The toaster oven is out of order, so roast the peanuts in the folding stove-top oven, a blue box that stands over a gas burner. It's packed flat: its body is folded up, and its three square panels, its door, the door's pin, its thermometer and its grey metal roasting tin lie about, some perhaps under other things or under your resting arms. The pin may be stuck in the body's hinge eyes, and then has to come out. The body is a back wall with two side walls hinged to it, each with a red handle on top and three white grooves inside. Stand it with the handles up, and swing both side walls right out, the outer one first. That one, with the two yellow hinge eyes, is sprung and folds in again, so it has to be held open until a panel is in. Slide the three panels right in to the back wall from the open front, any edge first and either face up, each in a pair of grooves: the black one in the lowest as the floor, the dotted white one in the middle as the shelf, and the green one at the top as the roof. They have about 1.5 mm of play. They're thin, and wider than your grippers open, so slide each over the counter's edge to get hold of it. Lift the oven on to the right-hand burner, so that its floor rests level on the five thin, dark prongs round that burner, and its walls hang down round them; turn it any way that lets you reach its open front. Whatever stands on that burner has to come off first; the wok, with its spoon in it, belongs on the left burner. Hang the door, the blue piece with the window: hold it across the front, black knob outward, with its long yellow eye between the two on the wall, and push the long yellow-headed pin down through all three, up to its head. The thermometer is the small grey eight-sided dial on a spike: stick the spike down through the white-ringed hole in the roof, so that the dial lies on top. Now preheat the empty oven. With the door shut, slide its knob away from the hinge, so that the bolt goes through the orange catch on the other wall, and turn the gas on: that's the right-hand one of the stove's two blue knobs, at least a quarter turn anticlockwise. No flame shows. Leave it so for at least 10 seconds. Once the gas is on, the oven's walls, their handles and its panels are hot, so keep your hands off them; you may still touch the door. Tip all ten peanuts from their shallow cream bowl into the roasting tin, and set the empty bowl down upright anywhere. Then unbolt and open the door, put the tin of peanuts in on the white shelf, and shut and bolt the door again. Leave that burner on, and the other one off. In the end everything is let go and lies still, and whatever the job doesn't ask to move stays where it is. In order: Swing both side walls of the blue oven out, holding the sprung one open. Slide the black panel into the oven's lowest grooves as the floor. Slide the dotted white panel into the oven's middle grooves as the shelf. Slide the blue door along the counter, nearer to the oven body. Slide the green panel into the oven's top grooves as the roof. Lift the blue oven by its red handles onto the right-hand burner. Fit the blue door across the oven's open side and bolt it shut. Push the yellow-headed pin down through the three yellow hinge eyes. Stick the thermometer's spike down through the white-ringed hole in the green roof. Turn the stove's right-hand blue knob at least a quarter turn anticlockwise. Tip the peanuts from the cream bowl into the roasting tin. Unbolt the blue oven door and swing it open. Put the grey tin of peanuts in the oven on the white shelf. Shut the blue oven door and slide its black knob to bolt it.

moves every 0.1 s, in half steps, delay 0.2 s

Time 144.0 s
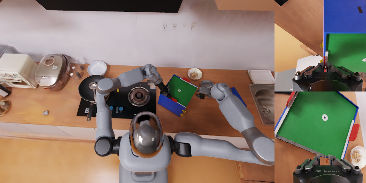C560 R606755389491590542527461588021e633674271 L562764377561564454560500580006e436698367

R494498565483522524500e480466592
R496496567489520526500e480474580
R501498563492518527500
R498498558498516531500
R502500536499510518500
